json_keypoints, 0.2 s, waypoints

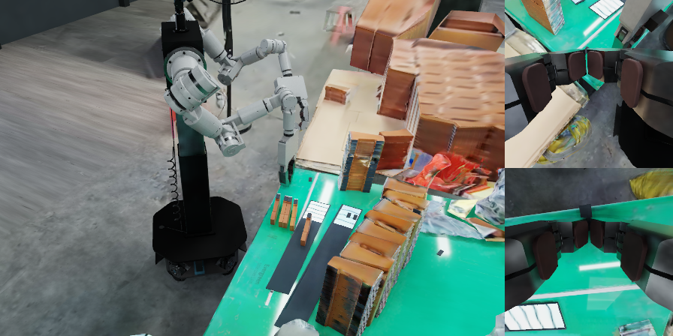R 442 -231 5, 2 0 -100, 63 78 1, 17. L 544 -55 197, 10 -65 -75, -97 -22 7, 13. Base. Camera -32 -1945 1313, 14 81 -56, 98 -17 0
{"right": {"points": [440.5, -230.7, 125.5, 430.9, -245.7, 5.3, 454.1, -216.6, 5.6]}, "left": {"points": [532.5, 23.0, 287.0, 528.4, -58.6, 197.6, 560.1, -51.3, 195.4]}, "base": [0.0, 0.0, 0.000]}

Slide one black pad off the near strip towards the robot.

{"right": {"points": [436.0, -227.4, 125.4, 426.2, -242.4, 5.3, 449.8, -213.3, 5.6]}, "left": {"points": [531.6, 23.2, 286.9, 527.6, -58.4, 197.5, 559.5, -51.0, 195.3]}, "base": [-0.2, 0.1, 0.000]}
